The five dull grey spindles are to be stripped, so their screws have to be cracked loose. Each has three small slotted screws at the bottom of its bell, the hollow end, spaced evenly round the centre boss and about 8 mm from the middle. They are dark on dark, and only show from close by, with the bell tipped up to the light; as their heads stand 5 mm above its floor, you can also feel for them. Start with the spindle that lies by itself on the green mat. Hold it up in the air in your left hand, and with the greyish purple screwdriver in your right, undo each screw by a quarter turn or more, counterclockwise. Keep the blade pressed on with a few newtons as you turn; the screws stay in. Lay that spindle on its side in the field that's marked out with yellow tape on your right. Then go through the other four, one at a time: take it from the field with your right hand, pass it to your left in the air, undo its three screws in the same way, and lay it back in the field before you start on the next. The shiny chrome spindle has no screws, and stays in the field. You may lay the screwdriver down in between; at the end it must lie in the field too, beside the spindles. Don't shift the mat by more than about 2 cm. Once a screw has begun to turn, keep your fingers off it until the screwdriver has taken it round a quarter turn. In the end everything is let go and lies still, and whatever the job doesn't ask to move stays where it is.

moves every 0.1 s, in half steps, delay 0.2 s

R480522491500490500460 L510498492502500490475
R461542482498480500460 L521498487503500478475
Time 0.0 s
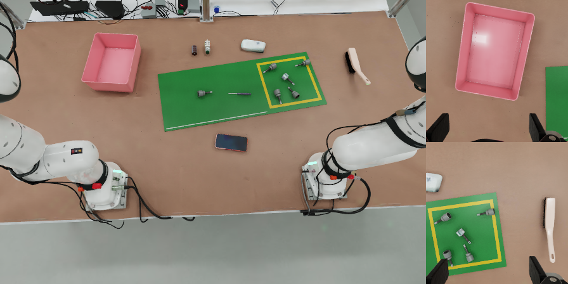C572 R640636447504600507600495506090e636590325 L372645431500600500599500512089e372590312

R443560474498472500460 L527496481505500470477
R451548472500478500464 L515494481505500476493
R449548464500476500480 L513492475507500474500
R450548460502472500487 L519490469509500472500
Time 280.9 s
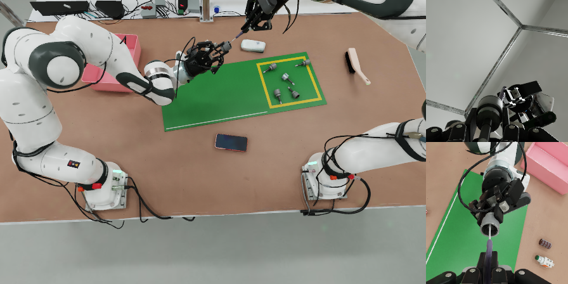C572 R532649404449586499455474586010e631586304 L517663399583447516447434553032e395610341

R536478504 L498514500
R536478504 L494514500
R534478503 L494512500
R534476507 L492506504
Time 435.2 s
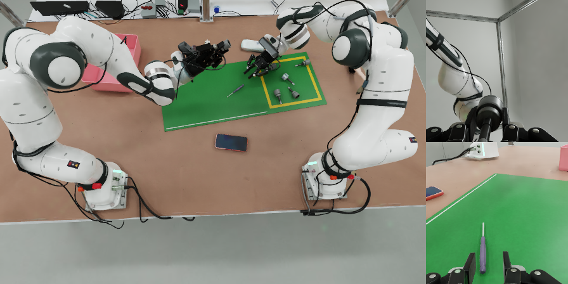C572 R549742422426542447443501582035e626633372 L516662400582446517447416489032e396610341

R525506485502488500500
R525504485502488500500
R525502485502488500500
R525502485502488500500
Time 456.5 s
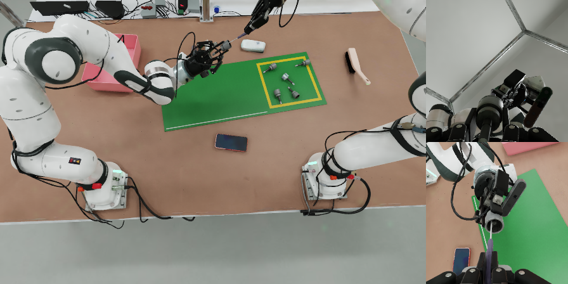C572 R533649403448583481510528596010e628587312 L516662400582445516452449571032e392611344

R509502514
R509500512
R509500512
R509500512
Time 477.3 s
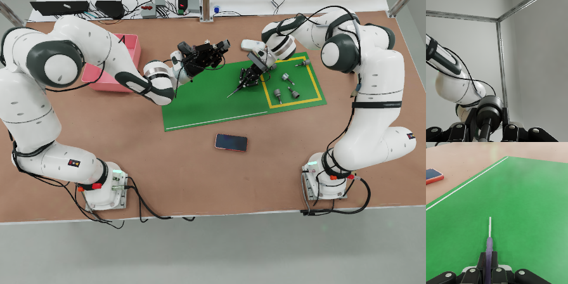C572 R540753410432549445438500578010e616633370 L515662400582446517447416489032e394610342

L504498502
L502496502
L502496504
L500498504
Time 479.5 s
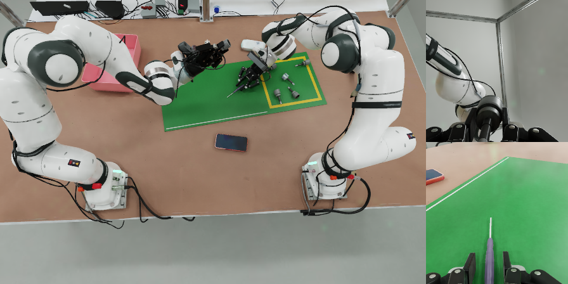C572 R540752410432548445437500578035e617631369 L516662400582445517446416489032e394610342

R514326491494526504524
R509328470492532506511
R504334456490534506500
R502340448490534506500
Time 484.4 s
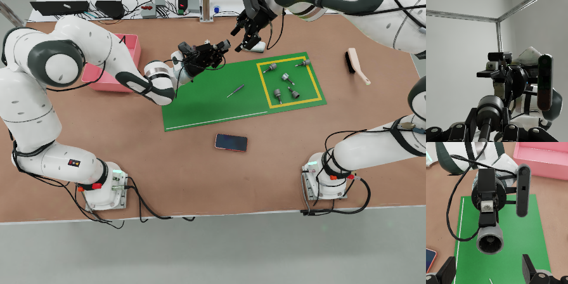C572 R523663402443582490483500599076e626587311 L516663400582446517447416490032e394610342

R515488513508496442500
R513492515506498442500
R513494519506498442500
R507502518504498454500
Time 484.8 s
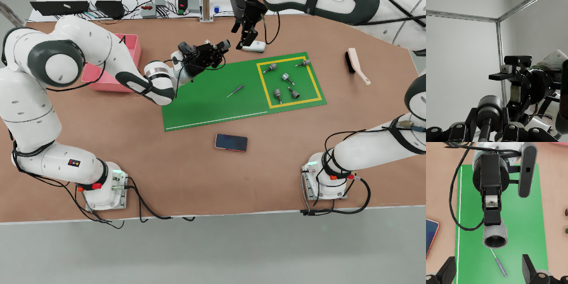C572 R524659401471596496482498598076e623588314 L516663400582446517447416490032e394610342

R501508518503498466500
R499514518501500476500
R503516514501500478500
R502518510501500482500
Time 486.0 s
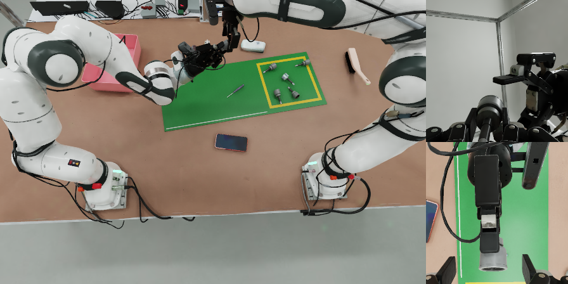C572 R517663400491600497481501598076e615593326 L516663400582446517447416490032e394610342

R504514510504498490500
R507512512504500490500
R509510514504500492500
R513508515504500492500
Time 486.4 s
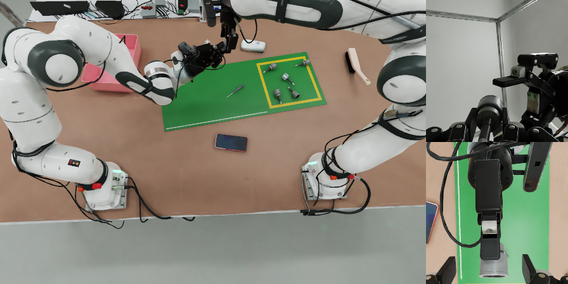C572 R515664400491600497481501598076e614594326 L516663400582446517447416490032e394610342

R515506515504498492500
R515506515504498492500
R515506515504498492500
R514504511502500492500
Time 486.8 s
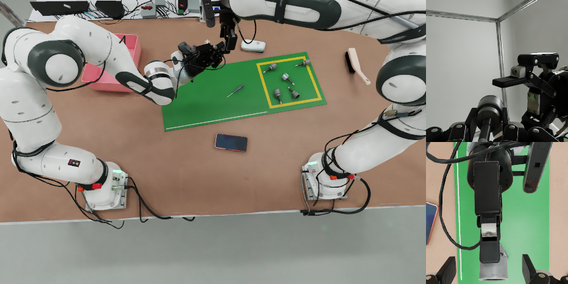C572 R515664400492600497481501598076e614594327 L516663400582446517447416490032e394610342

R510504506
R506502500
hold
hold
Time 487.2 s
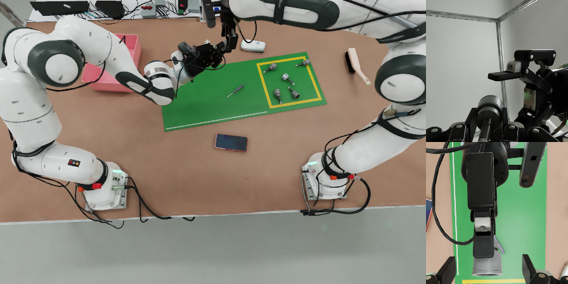C572 R516665402494600499481500598076e613595327 L516663400582446517447416490032e394610342

hold
hold
hold
R502500500500500500460
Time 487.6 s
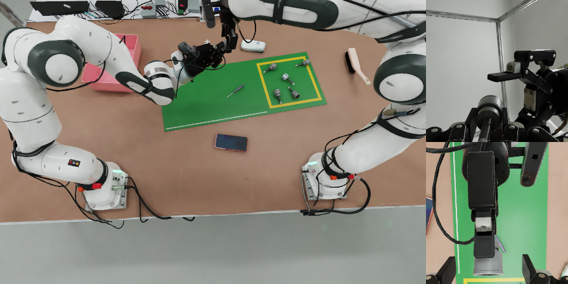C572 R516665401495600499481500598076e613595328 L516663400582446517447416490032e394610342

R502500500500500500460
R502500500500500500460
R502500500500500500460
R502500500500500500460
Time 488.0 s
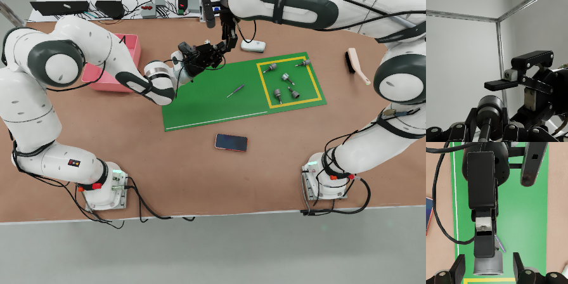C572 R516665401495600499481500598049e613595328 L516663400582446517447416490032e394610342

R502500500500500500465
R502500500500500500468
R502500500500500500468
R502500500500500500468
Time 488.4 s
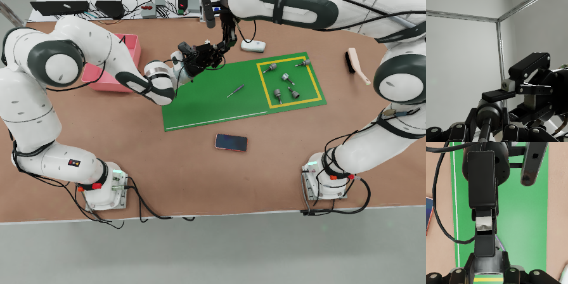C572 R516665401496600499481500598033e613595328 L515663400582446517447416490032e394610342

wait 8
L500498500500500500532
L500498500500500500532
L500498500500500500532
L500500500500500500524
R496498496 L500502500500500500512
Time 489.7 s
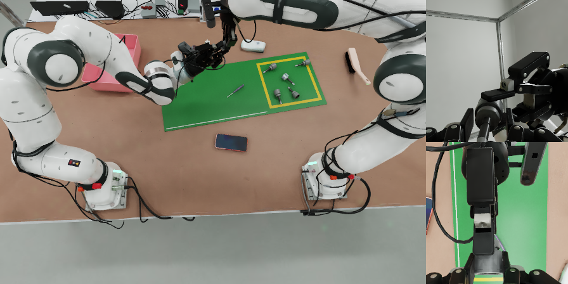C572 R517665402496600499482500598033e613595328 L515662400582446517447416489046e394610342

R496498494
R496498494
R496498496
hold
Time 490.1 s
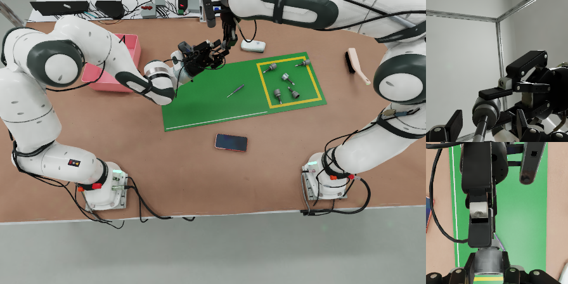C572 R517665402496600499482500598033e613595328 L516662400582446517447416489064e394610342

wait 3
R522478505
R542456510
R552444512
R562432513
R562432511
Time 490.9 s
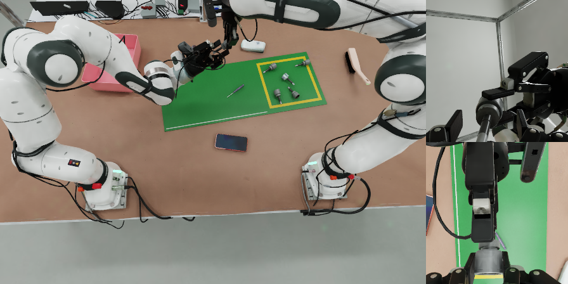C572 R519663402497600499482500598033e614594327 L515662400582446517447416489064e394610342

R556438506498496504490
R538456504496496506490
R530464503496496506490
R524472503496498506490
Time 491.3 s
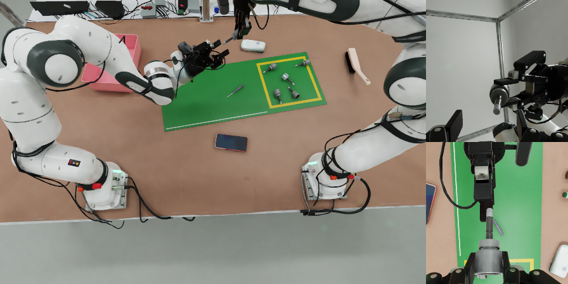C572 R528653404498600500482499598033e617592323 L515662400582446517447416489064e394610342

R522474503496498504490
R520474503496498504490
R518476503496498506490
R514478503496498506490
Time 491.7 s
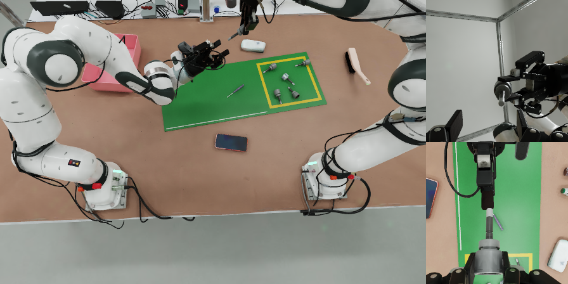C572 R532649405498600500481499598033e619591322 L515662400582446517447416489064e394610342

R514480503496498506490
R514480501496498506490
R514480501496498506490
R510484500496498506490
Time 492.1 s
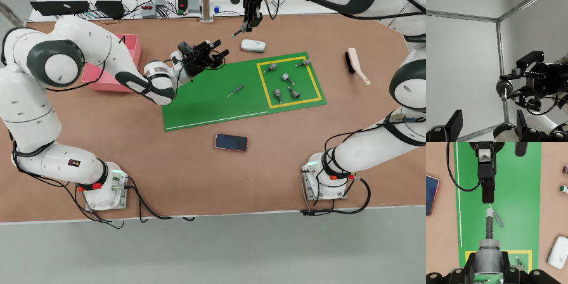C572 R534646405497600500481499598033e619591321 L515662400582446517447416489064e394610342

R506488500498498506490
R502492500
R500494498
R500496500
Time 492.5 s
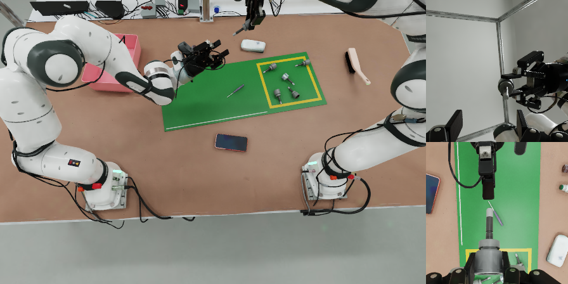C572 R536645405497600500481499598033e620590320 L515663400582446517447416489064e394610342

R500496500496498504490
R502496500
hold
hold
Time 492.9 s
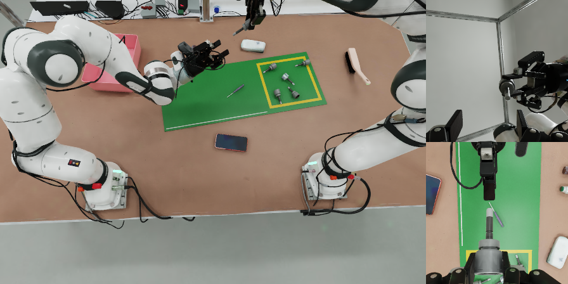C572 R536644405496600499480500598033e620590320 L515663400582446517447416490064e394610342

hold
R502502502e500500500
R508512510498498500490e500502504
R519526523498494500490e502502510
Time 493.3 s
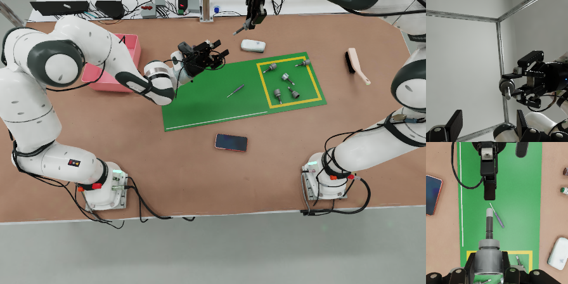C572 R536644405495600499480500598033e620590321 L515663400582446517447416489064e394610342

R530544537496488500490e503506518
R542568550494484500490e503508528
R553588564490480500490e504512538
R563606575490476502490e504514546
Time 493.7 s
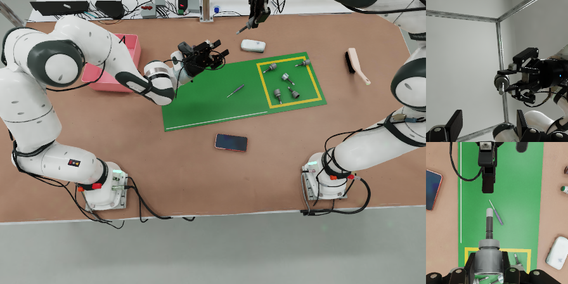C572 R540646408496600497476502597033e621591322 L515663400582446517447416489064e394610342

R573620579488474501490e508518552
R585630582488470503490e512518555
R597636578488468505490e516520557
R607642573486466507490e520522555
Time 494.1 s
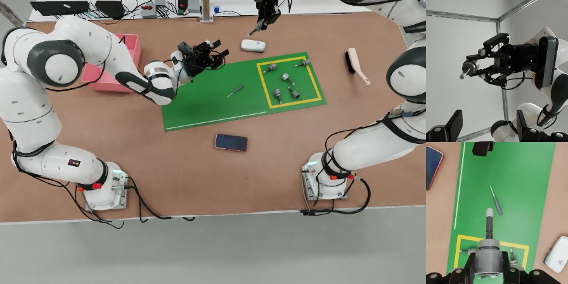C572 R552659419497600491464507593033e622592327 L515663400582446517447416489064e394610342

R617646563486466509490e524522555
R624648553486464511490e528524555
R628652543487464513490e532524553
R631652531487464515490e536526552
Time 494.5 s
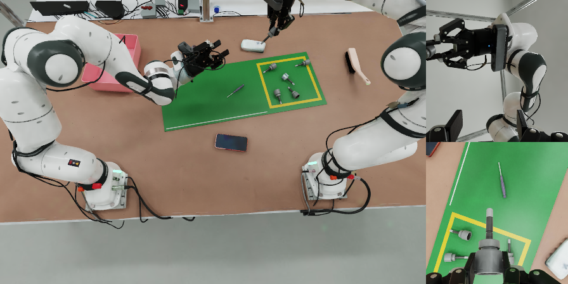C572 R571678430496598482447513584033e626595336 L515663400582446517447416489064e394610342

R631650520489464518490e538526550
R630646507489466518490e540528548
R624642497489466518490e540528544
R619636487491468520490e540528540
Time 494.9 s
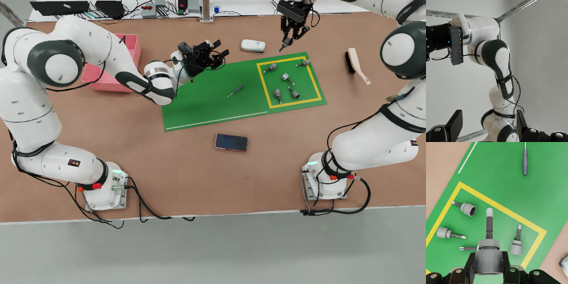C572 R594700436492596474432514572033e632599343 L515662400582446517447416489064e394610342

R609628481493470520490e540528538
R599620472493472520490e541526532
R587608468495474518490e539524528
R576596465495478518490e535522523
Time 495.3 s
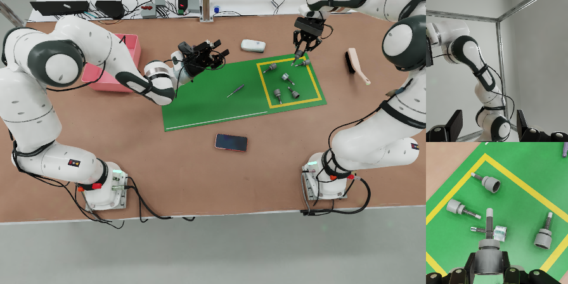C572 R615718435487594467420509559033e638603349 L516662400582445517447416489064e394610342

R561584467497480516490e529518519
R547572468499484512490e523516515
R531558473500488510490e518512511
R515542479500492506490e510508506
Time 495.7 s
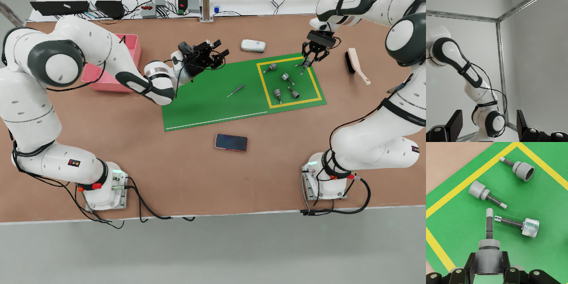C572 R629731430482591463413503549033e644606353 L516662400582446517447416489064e394610342

R501528486500494502490e502504504
R492520492
R488516494
R488516494
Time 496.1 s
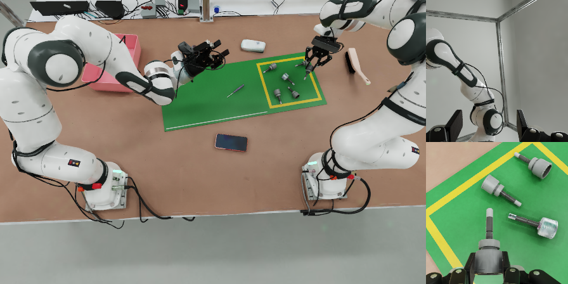C572 R633736428481590462411500546033e647607354 L516663400582446517447416489064e394610342

R488516494
R490514494
R492512496
R496508498
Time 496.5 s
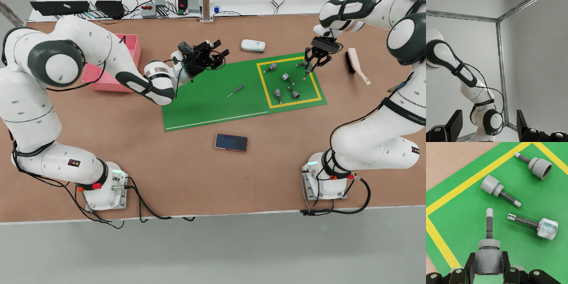C572 R632737427481590462411500545033e646607354 L516663400582446517447416489064e394610342

hold
R504500502
R506500502
R506498502
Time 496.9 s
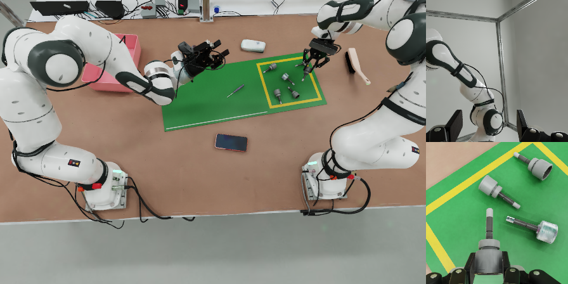C572 R632738427481590462411500545033e646607354 L516663400582446517447416489064e394610342

R506498502
R506498502
R506498502
R506498502
R504498502
R504498502
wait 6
R500516498
R500530498
R500546498
R498556500
R498562502e529530525
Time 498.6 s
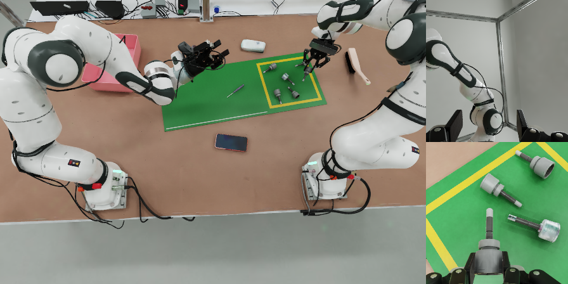C572 R632739427482591462410501544033e646608355 L516663400582446517447416489064e394610342

R498560502e535532523
R496548502
R494536504
R494524506
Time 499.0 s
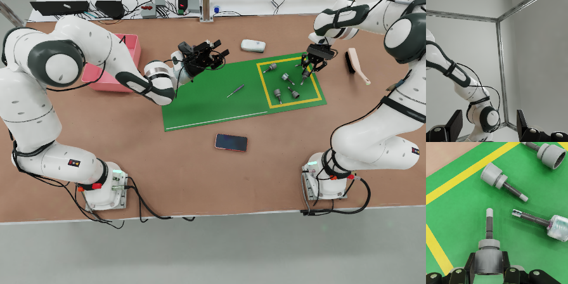C572 R633747427483591461410502543033e648611358 L516663400582446517447416489064e394610342

R492518506
R490516506e528514505
R490518506e532516505
R490516506
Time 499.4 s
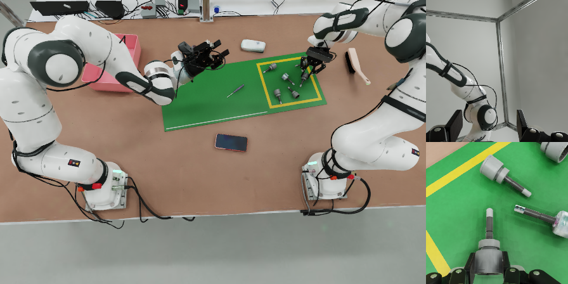C572 R633750427482590461410501544033e651614359 L516663400582446517447416489064e394610342

R492514506
R492510506502504502520
R490506506502502502520
R490504504500502502520
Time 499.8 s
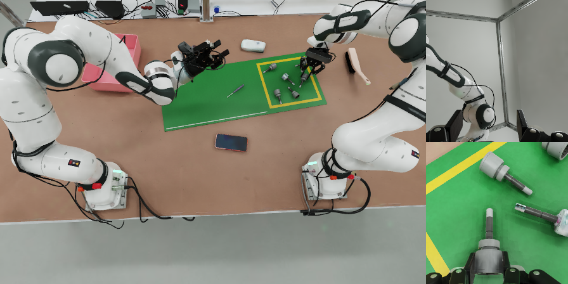C572 R633752427482590461410501544033e654615359 L516663400582446517447416489064e394610342

R494502502500502500512
hold
hold
hold
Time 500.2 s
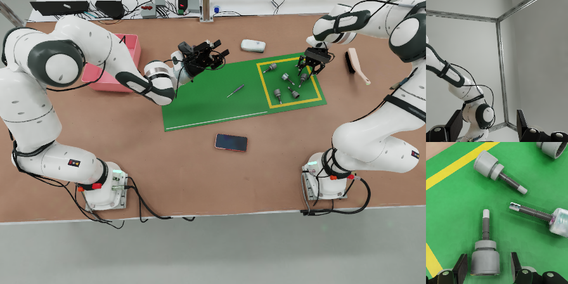C572 R632752427481591462411500545053e655615360 L516663400582446517447416489064e394610342

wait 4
R498454498
R498408498
R478384489500490500508
R461372476498482500508
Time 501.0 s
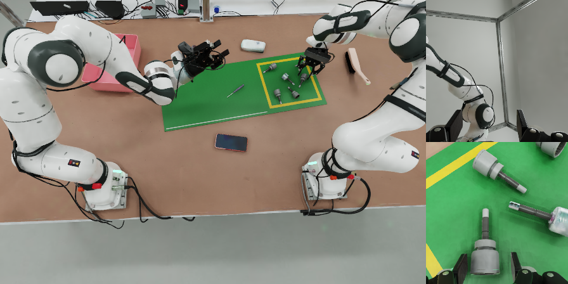C572 R632752428481591462411500545053e655615359 L516663400582446517447416489064e394610342

R436404461498472500507
R418442451498464502500e473462467
R422476447498464502500e481478479
R424498443498460500500
